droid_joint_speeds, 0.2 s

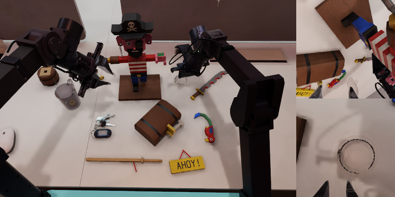R joints 13 133 124 -63 -13 -5, 498 -143 62, 18 28 -94, 37 -91 -20, 17. L joints -15 98 95 -60 24 -83, 375 124 197, 25 -51 -82, 83 -33 45, 28. Camera -21 -14 690, 54 2 -84, 2 -100 -1

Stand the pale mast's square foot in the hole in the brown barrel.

[0.00, 0.02, 0.02, -0.01, -0.01, 0.29, 0.81, -0.34, -0.02, -0.03, -0.32, -0.64, -0.47, 0.68]
